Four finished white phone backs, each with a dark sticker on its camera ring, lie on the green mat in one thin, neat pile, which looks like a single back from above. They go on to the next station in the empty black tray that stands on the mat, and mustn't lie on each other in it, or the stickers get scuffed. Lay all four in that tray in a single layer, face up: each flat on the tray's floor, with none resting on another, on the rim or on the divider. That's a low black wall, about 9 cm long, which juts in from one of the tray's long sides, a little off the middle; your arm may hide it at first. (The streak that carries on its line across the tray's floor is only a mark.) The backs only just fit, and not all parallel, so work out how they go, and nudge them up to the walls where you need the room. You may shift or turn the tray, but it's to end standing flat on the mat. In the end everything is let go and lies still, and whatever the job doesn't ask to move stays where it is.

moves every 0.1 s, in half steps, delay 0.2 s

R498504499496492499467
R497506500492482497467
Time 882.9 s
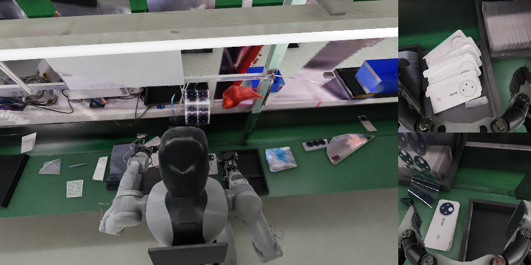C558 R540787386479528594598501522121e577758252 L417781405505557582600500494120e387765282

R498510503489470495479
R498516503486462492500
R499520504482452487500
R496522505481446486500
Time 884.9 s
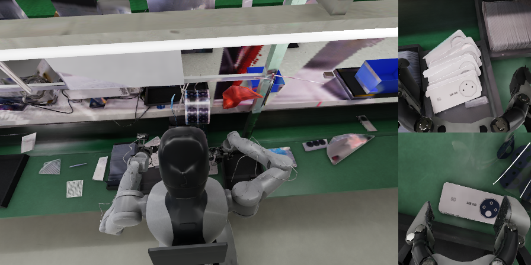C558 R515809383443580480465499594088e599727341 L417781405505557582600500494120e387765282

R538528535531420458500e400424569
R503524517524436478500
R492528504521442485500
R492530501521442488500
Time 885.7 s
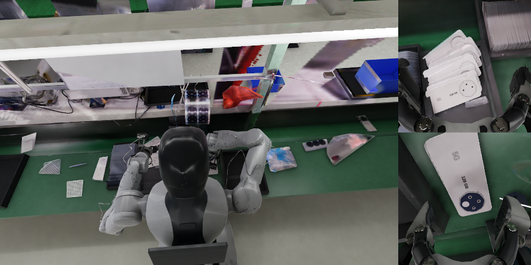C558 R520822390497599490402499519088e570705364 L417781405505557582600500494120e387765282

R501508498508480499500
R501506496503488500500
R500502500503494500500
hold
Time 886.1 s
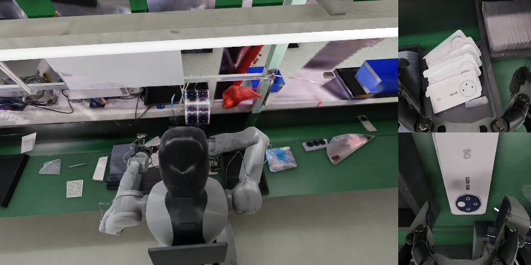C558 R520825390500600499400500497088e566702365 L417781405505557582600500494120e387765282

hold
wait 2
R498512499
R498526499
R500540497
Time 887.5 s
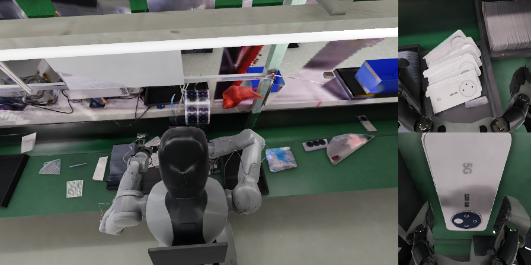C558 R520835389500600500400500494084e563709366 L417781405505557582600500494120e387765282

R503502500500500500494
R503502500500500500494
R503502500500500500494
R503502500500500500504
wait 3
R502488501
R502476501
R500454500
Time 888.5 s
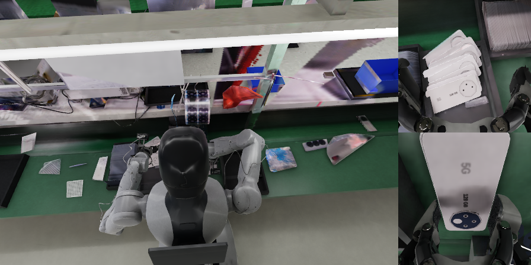C558 R520835389500600500400500494070e564709366 L417781405505557582600500494120e387765282

R499438502
R510418503
R523406502
R563414502
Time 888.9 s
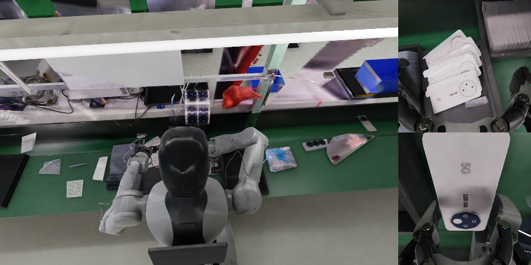C558 R521826389501600500400501494070e567702364 L417781405505557582600500494120e387765282

R596426501
R621456497
R626478498
R631500494
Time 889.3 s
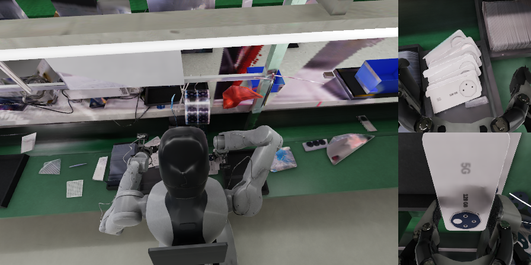C558 R536811388500600500400500493070e579689357 L417781405505557582600500494120e387765282

R628510494
R629520493
R628524497e553520457
R616526498e546524464
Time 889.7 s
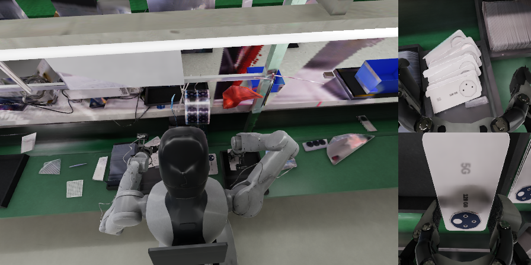C558 R562812387500600500400500493070e591686347 L417781405505557582600500494120e387765282

R600526499
R577522499
R563518499
R540512499
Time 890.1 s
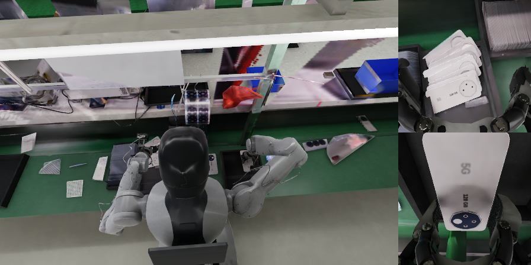C558 R584817386500600500400500493070e599690341 L417781405505557582600500494120e387765282

R527508500
R509502501
hold
hold
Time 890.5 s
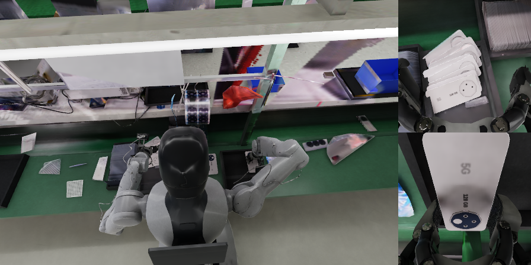C558 R592820386500600500400500494070e601692339 L417781405505557582600500494120e387765282

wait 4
R504512508
R509524514
R510544507
R504556501
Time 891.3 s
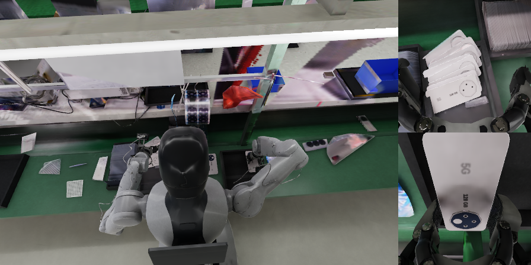C558 R593821387500600500400500494070e601693340 L417781405505557582600500494120e387765282

R502558494
R504552495
R505538496
R502524497
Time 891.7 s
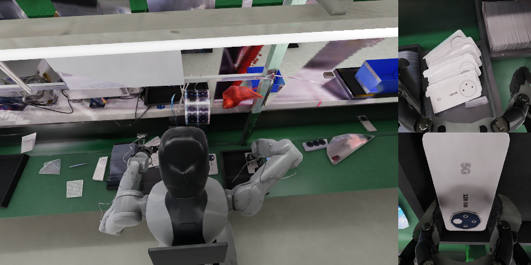C558 R594831388500600500400500494070e599700344 L417781405505557582600500494120e387765282

R501514498
R500508500
R500504500500500500514
R499502502500500500505
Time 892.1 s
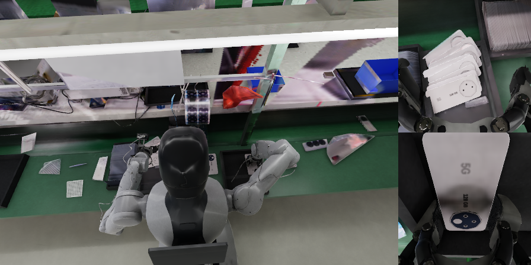C558 R594835387500600500400500494070e598704346 L417781405505557582600500494120e387765282

hold
hold
hold
hold
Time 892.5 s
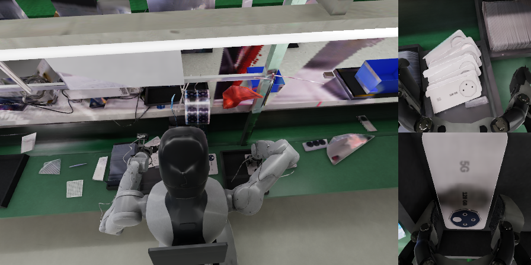C558 R594836387500600500400500494075e598704346 L417781405505557582600500494120e387765282

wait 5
R500492500
R500484500
R498468499
R498456496
R494440498
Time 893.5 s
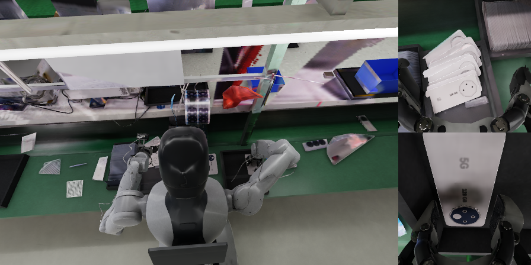C558 R594833388500600500400500494075e598702345 L417781405505557582600500494120e387765282

R493428500
R479430502500500500513
R468436504500500500513
R434454502500498503509
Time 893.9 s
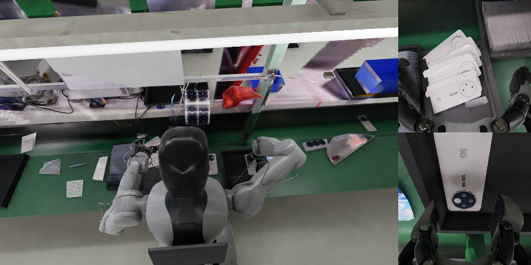C558 R593822387501600499400501494077e600694341 L417781405505557582600500494120e387765282

R409468503
R383478501
R372484503
R367492499
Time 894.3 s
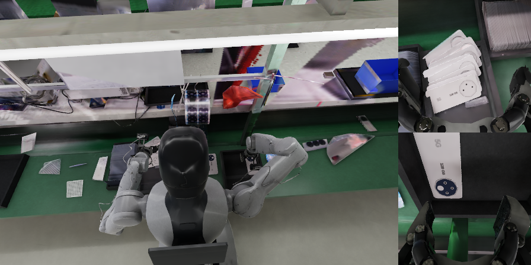C558 R580813388501600500400501495088e598688341 L417781405505557582600500494120e387765282

R366498497
R366504497e453524547
R368508498e449532549
R368518498
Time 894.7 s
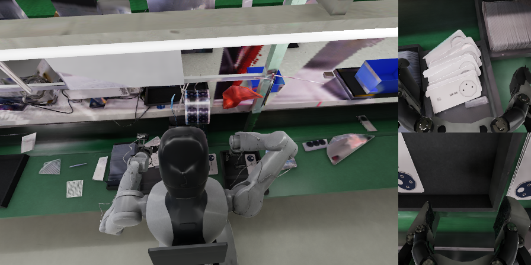C558 R554811389501600500400501495088e589689350 L417781405505557582600500494120e387765282

R371526500
R395546498
R420562498
R458564497
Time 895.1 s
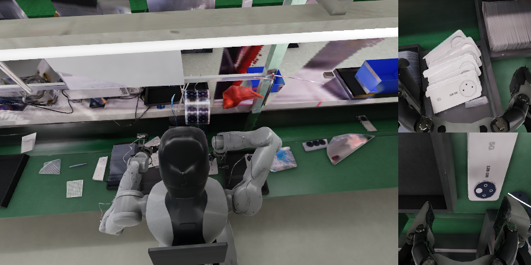C558 R528815390500600500400500494088e577696359 L417781405505557582600500494120e387765282

R481558496
R495542496
R497526498
R500512500e486502505
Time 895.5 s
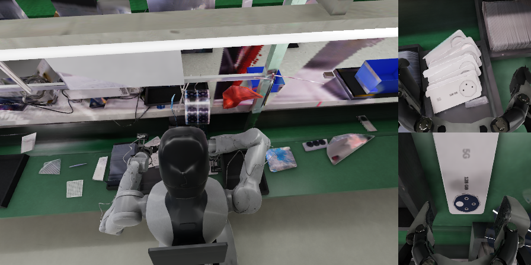C558 R520827389500600500400500494088e569705364 L417781405505557582600500494120e387765282

R500504500e490496503
hold
hold
hold
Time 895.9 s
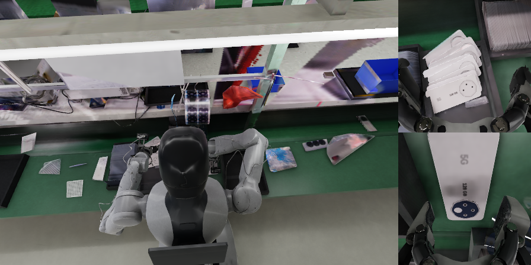C558 R520829389500600499400500494088e567707365 L417781405505557582600500494120e387765282

R502516504
R502532504
R503536500
R502530497
R501518498
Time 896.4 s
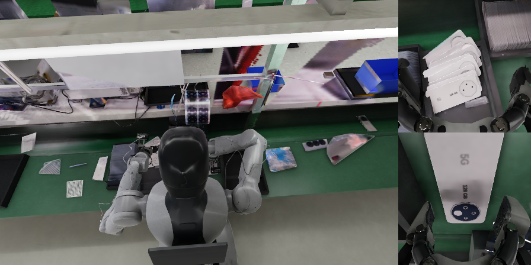C558 R520833390500600500400500494088e566709365 L417781405505557582600500494120e387765282

R501510498
R500506500500500500475
R501504498500500500475
R500502497500500500484
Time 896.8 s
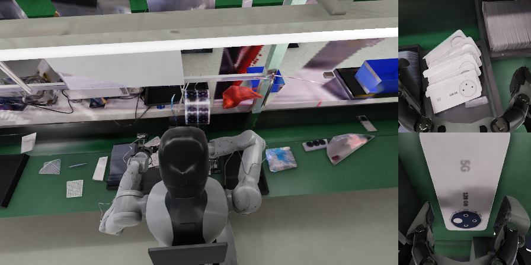C558 R520836390500600500400500494083e565711365 L417781405505557582600500494120e387765282

R501500498500500500492
R501500498500500500492
R500502497500500500493
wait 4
R501488498
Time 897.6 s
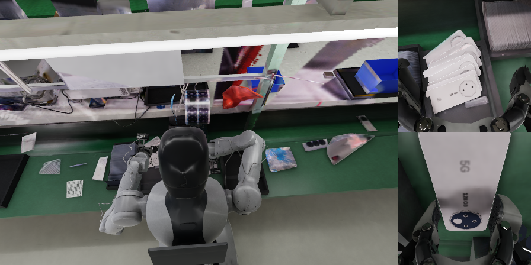C558 R520836390500600500400500494071e565711365 L417781405505557582600500494120e387765282

R501476498
R499464502500504500490
R499458504500508500490
R501448506500516500490
R505440506502526501490
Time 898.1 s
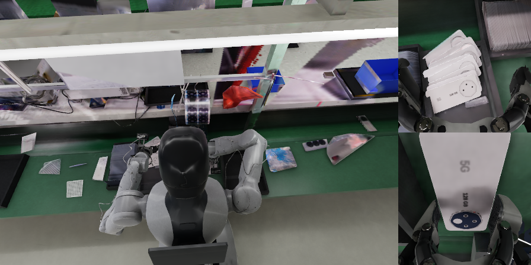C558 R520832389500600499400500496071e567709365 L417781405505557582600500494120e387765282

R517434510502542501490
R530432510502554501490e547460477
R548444513502556501490e550462472
R567456514503556500490
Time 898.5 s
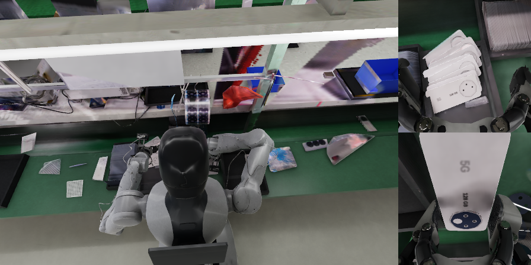C558 R523820389501600499402501521071e575704362 L417781405505557582600500494120e387765282

R577476514502558501490
R575488513502558501490e544484470
R577498514500560500490e529482477
R580502516501558498490
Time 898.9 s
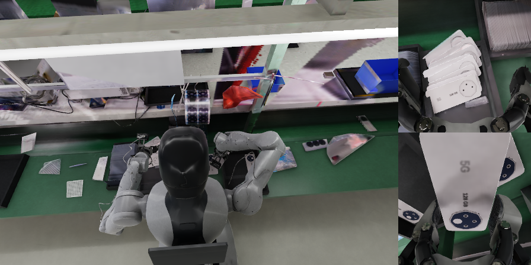C558 R537813391500600499420500559071e586700355 L417781405505557582600500494120e387765282

R581510517501558498490
R581516515501560498490
R572518513503560500490
R565520510500558500490e514504488
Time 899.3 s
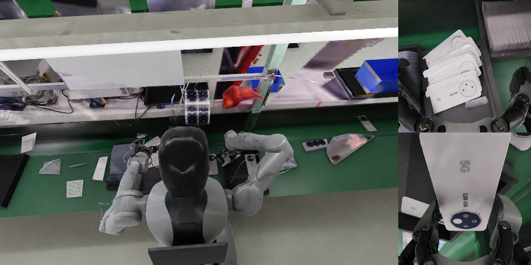C558 R552815393500600499452501588071e592699351 L417781405505557582600500494120e387765282

R549516508500546500490e506502495
R542512511501534498490
R524508508500522500490
R518506506501512498490
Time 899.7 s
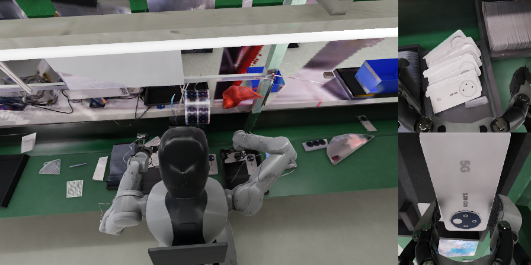C558 R563819395499600500487500599071e595701348 L417781405505557582600500494120e387765282

R508502503
R503500502
hold
hold
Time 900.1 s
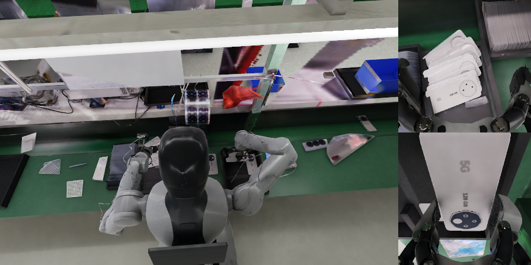C558 R566820395500600500495500600071e596701348 L417781405505557582600500494120e387765282

R496514499
R491528496
R490544497
R490554503
R493554502
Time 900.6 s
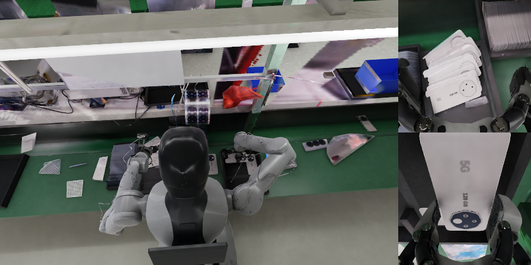C558 R565824394500600500495500600071e595703349 L417781405505557582600500494120e387765282

R493548502
R493534502
R493522502
R496512505
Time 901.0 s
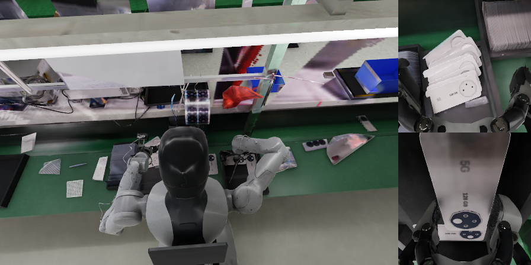C558 R563834394500600500495500600071e591709353 L417781405505557582600500494120e387765282

R498506506e501512498
R498502506500498500514e504508498
R498500503500500503506
R498498503
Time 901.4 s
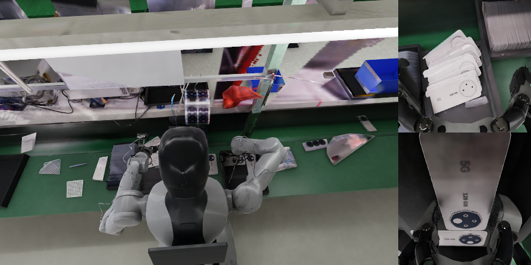C558 R563836395500600500494500600072e590711353 L417781405505557582600500494120e387765282

hold
R498500503
hold
hold
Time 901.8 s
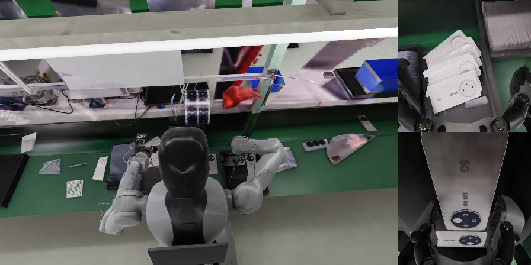C558 R563836395499600500495500600077e590712353 L417781405505557582600500494120e387765282

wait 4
R500492500
R500484500
R500466500
R501454498
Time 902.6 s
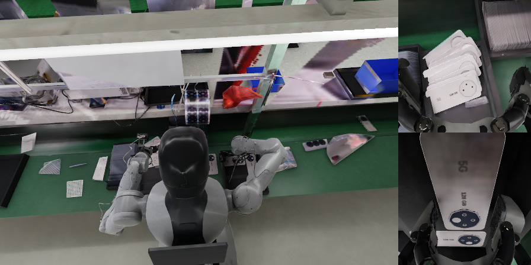C558 R563835395499600500494500600077e591711353 L417781405505557582600500494120e387765282

R500438500
R500430500
R490426500500492500511
R481428499500484500511
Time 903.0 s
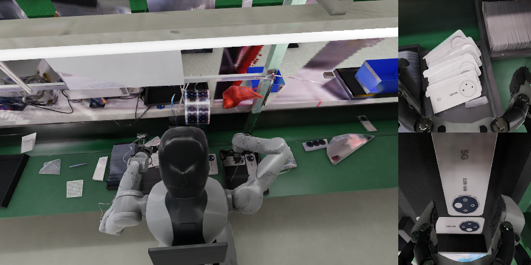C558 R563825395499600500495500600077e594706350 L417781405505557582600500494120e387765282

R454430496500472500507e507472488
R434430492502462501500e497472498
R408426490502448501500
R401422490502438501500
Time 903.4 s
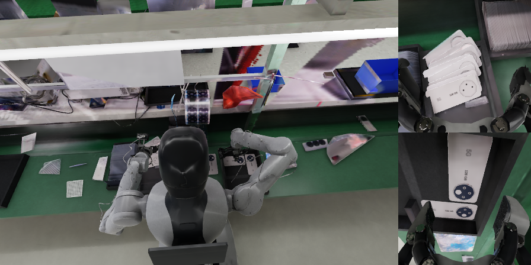C558 R557811394500600499480501598087e595699348 L417781405505557582600500494120e387765282

R392424488502434501500
R391430487502434501500
R395486488500434500500
R405538488500434500500e429514550
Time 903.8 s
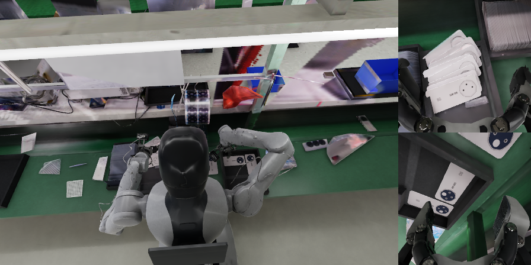C558 R537797392500600499440500580087e589693351 L417781405505557582600500494120e387765282

R439592482497436500500e436538547
R473618490498436499500
R497620488497438498500
R501606488497436498500
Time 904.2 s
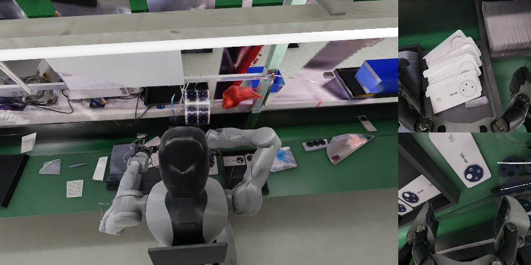C558 R520806391499600501409498541087e577696359 L417781405505557582600500494120e387765282

R506582495498450496500e439514522
R508564496499466494500e448514517
R507540500501478496500
R505526496498488499500
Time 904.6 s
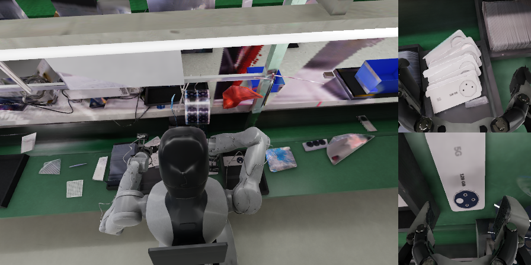C558 R519825390499600500400499502087e567703364 L417781405505557582600500494120e387765282

R504512498
R504504498
R503502500
hold
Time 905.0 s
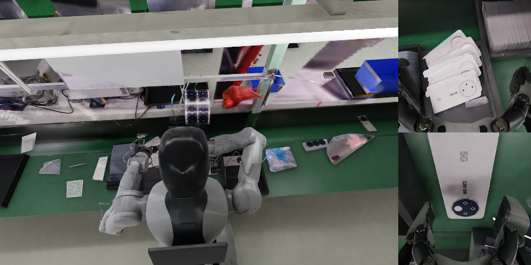C558 R520830390500600500400500494087e564705366 L417781405505557582600500494120e387765282

R503518500
R504534498
R504536495
R502528497
R502516501
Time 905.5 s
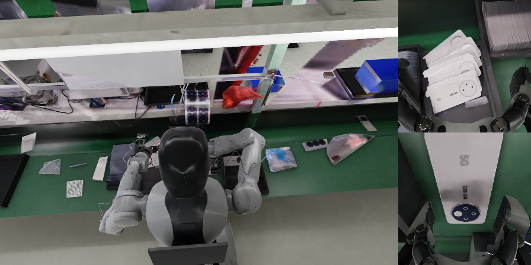C558 R520834390500600500400500494087e563707366 L417781405505557582600500494120e387765282

R502510501
R502504501501498498476
R501502498500498500476
R501500498500500500485
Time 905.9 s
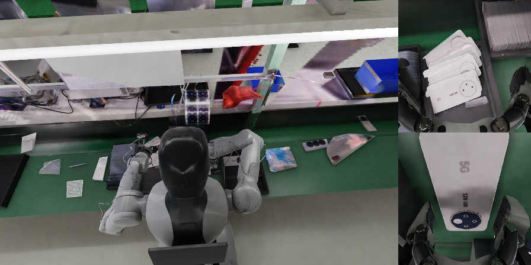C558 R520837389500600500400500494083e562710366 L417781405505557582600500494120e387765282

R500500500500500500492
R500500500500500500492
R501500498500500500493
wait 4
R500488500
R500476500
R500462503500504500490
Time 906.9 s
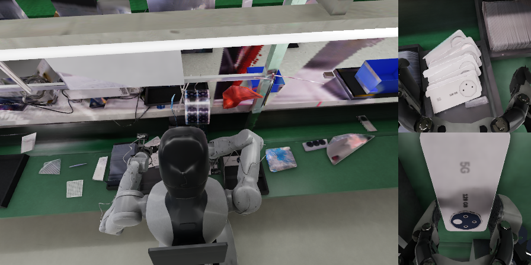C558 R520837389500600500400500493071e562709366 L417781405505557582600500494120e387765282

R500454503500508500490
R500440503502518501490
R502430501502526501490
R510416500502540501490
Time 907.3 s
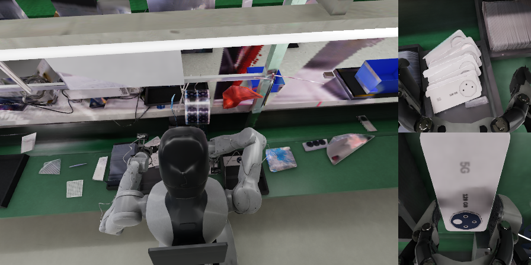C558 R521829389501600499400501498071e565704365 L417781405505557582600500494120e387765282

R518408499502554501490
R536416492502558501490
R551426485502556501490e562448456
R568456478502558501490e556450454
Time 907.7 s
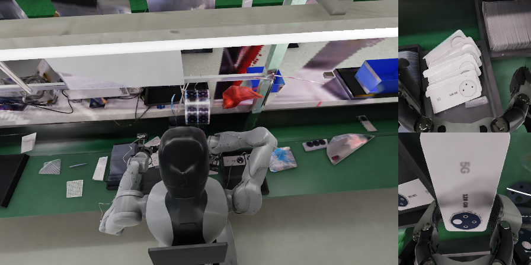C558 R525813387501600499405501531071e576697360 L417781405505557582600500494120e387765282

R587478479503558500490
R590508472500558500490
R586524471500558500490e551498458
R584536470500558500490e543506462
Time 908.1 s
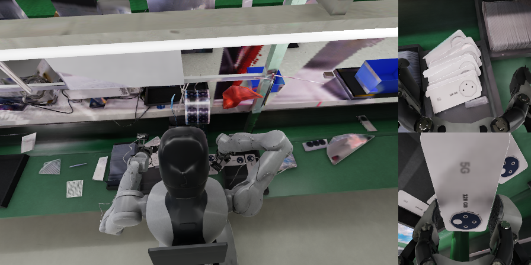C558 R539806383500600500427500568071e589691351 L417781405505557582600500494120e387765282

R584540472501558498490
R573540474498558499490
R562538476497558500490
R552532483500546500490
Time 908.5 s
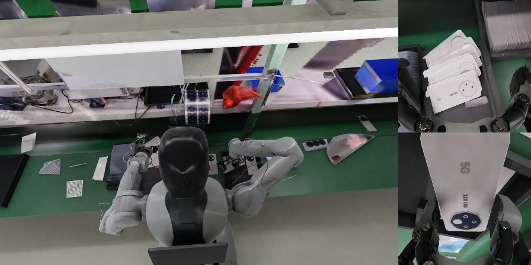C558 R556813377500600500462499592071e599693342 L417781405505557582600500494120e387765282

R541526485500534500490
R526516492500522500490
R518510496498512499490
R510506500
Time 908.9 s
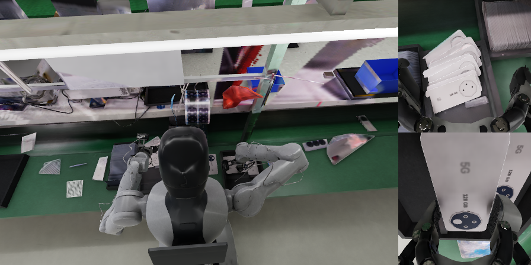C558 R565819374499600500491500600071e604697337 L417781405505557582600500494120e387765282

R506502502e508510493
Re508508493
hold
hold
